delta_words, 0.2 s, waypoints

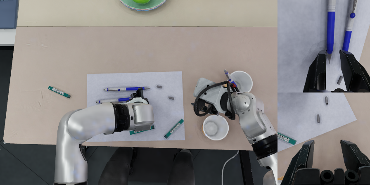R 125 794 128, -59 77 23, 36 0 93, 38. L -52 842 133, -13 89 44, -8 -46 89, 19. Camera 864, -5 98 18, 100 5 0

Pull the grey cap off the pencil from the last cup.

R right 28 up 26 away 4 tipaway 5 cw 2 tipleft 4 open 1 L up 12 near 2 tipaway 0 open 1
